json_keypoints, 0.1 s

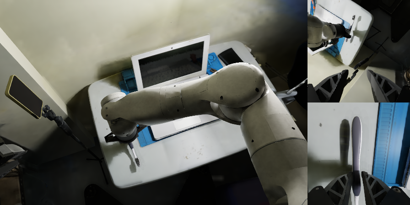R 360 28 32, 0 0 -100, 12 -99 0, 16. L 300 268 352, 32 -33 -89, -46 77 -45, 34. Camera 116 6 860, 40 -12 -91, -28 -96 0
{"right": {"points": [359.6, 28.3, 151.9, 357.9, 45.7, 31.8, 362.1, 10.1, 32.0]}, "left": {"points": [260.7, 307.0, 458.0, 287.3, 288.3, 339.4, 311.9, 247.0, 363.7]}}

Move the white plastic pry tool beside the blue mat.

{"right": {"points": [359.8, 29.5, 147.5, 359.1, 39.0, 27.5, 361.5, 19.2, 27.6]}, "left": {"points": [260.7, 307.1, 458.0, 287.2, 288.6, 339.2, 312.2, 246.8, 363.9]}}
